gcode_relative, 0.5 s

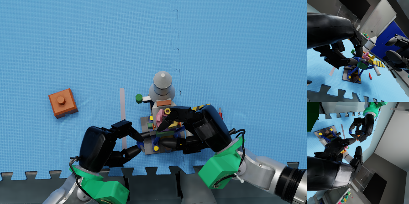R 261 -3 215, -1 94 -33, 80 21 57, 19, tips -2 69 133, -2 96 131, -43 38 56. L 263 47 136, 21 -82 -54, -76 21 -61, 11, tips 11 -78 130, 11 -92 130, -37 -38 67. Camera 79 29 1040, 29 -2 -96, -7 -100 0

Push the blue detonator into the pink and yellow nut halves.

T1 G91 G1 X0.1 Y-0.6 Z-0.3 A0.2 B0.1 C0.0 S26.7
T2 G91 G1 X4.4 Y-12.7 Z24.0 A-19.9 B1.4 C0.7 S0.0
